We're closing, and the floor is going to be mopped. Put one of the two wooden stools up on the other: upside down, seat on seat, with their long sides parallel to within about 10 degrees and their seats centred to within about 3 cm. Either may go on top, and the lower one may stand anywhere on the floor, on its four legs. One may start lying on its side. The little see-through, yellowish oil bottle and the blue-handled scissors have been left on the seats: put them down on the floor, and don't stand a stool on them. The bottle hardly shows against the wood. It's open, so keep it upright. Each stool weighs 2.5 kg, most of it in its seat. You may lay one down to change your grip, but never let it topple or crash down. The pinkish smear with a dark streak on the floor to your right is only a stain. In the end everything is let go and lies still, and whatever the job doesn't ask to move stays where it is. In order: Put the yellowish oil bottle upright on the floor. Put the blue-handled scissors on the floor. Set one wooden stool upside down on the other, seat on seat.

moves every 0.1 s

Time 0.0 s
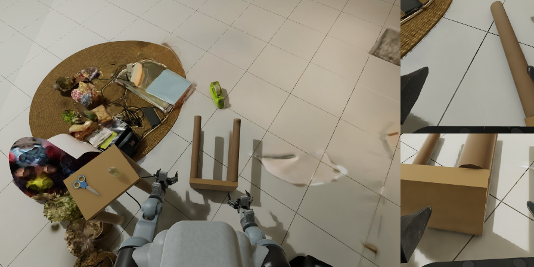C565 R550809301490559580599501512102e575729158 L450808333515558580599498484101e425753183

L501497495
L502493490
L502485480501502500500e482482482
L502479473502502500500e476474476
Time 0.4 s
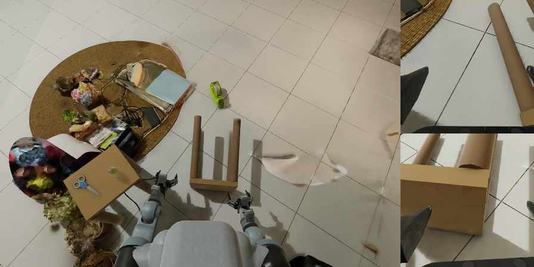C565 R550809301490559580599501512102e575729158 L451805329515558580599497483101e422750180

L502469462504503501493
L503461455505504500493
L495455453507504500491
L491451455509503500495
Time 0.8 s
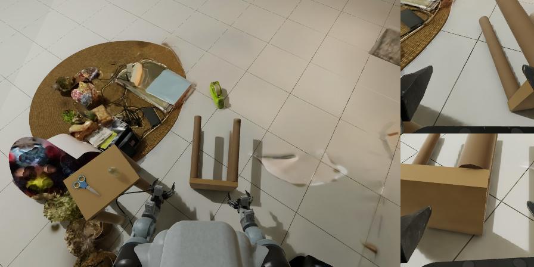C565 R550809301490559580599501512102e575729158 L449787311520549585598499478093e415728162

L486452457509503501493
L482451459510503502495
L476451464510502502494
L472452466510502502500
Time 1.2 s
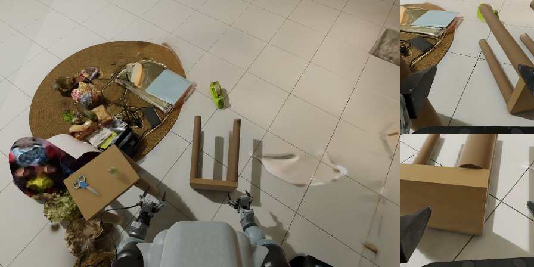C565 R550809301490559580599501512102e575729158 L442766296523535591597504474086e414699148

L467452472509502502495
L463454475508502502500
L459455480506502503494e503442498
L455458483502502503500
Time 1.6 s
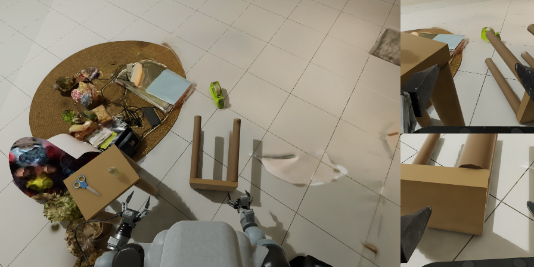C565 R550809301490559580599501512102e575729158 L427746288525524594596507473080e417675145

L451461489498503503495
L449464494495503503500e507472502
L446468501490503504500e503487502
L440468506488502503500
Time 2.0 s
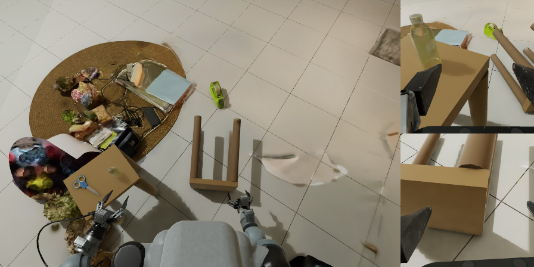C565 R550809301490559580599501512102e575729158 L406731287528533590595504469076e415663147

L444474513485503503500
L445482517483503503500e459502518
L468493522489502502500e465525512
L484498526
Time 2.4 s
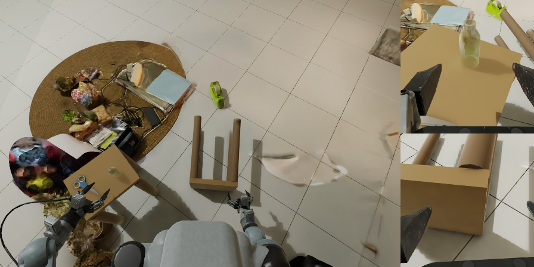C565 R550809301490559580599501512102e575729158 L390726293530550582594501466076e402663153

L499503515
L500502504e495509501
Le499508499
hold
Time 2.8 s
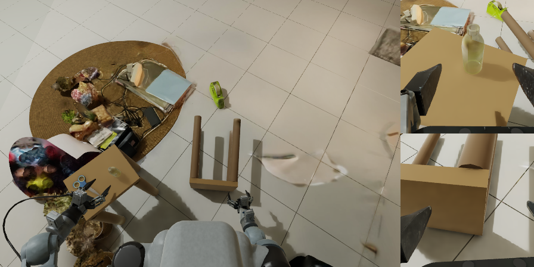C565 R550809301490559580599501512102e575729158 L390727297530549582594501465076e399666155

hold
hold
L502506508
L505511517
L510515525e478534511
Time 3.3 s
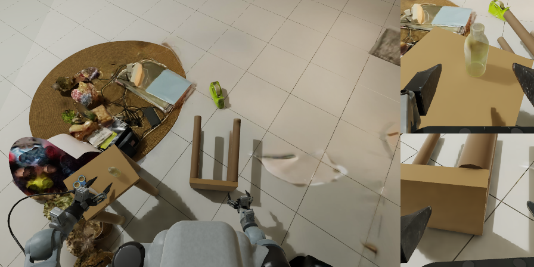C565 R550809301490559580599501512102e575729158 L390729300529550582594501466076e396667156

L513517528e477542513
L514513530
L513514528
L510512521e481517516
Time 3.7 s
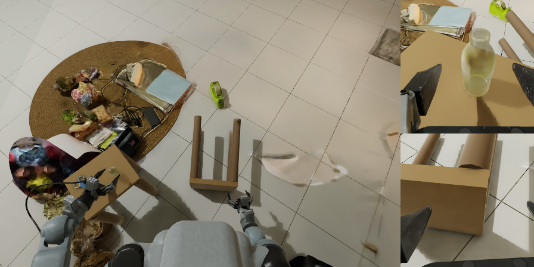C565 R550809301490559580599501512102e575729158 L395737312529550582594501466076e386679163

L508509515e487516512
L503504509500501500460
L501501503499501500460
L499500501500500500460
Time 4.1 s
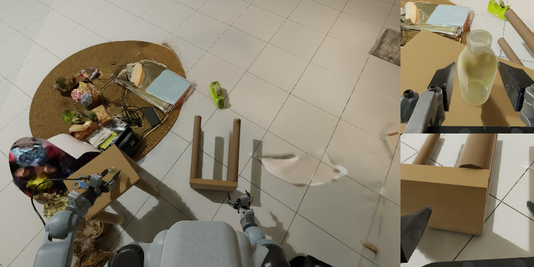C565 R550809301490559580599501512102e575729158 L397739315530550581594501465047e384682166

L500499501500500500460
L500499501500500500465
L500499501500500500465
L500500501500500500466
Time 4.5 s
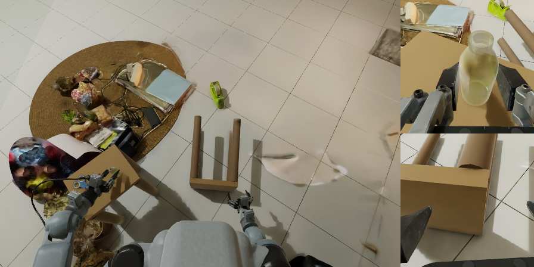C565 R550809301490559580599501512102e575729158 L397739315530550581594500465036e384682166

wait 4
L500491500
L500483499
L507473492501503501490
L514469485501506501490
